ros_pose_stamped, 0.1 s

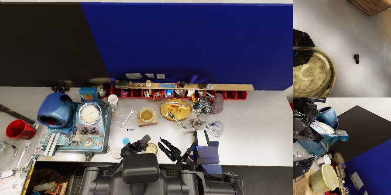R 273 -133 245, 65 76 0, 67 -57 -47, 34. L 294 -24 32, 26 -38 -89, -82 -58 1, 5. Camera 61 -39 1402, 45 2 -89, 2 -100 -1
right_pose: {position: {x: 0.2732, y: -0.1334, z: 0.2448}, orientation: {x: -0.695, y: -0.135, z: -0.551, w: 0.443}}
right_gripper: {position: 0.0340}
left_pose: {position: {x: 0.2937, y: -0.0245, z: 0.0316}, orientation: {x: 0.862, y: -0.447, z: 0.211, w: 0.112}}
left_gripper: {position: 0.0050}

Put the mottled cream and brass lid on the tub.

right_pose: {position: {x: 0.2732, y: -0.1334, z: 0.2447}, orientation: {x: -0.694, y: -0.134, z: -0.551, w: 0.444}}
right_gripper: {position: 0.0344}
left_pose: {position: {x: 0.3024, y: -0.0240, z: 0.0667}, orientation: {x: 0.855, y: -0.442, z: 0.243, w: 0.120}}
left_gripper: {position: 0.0000}
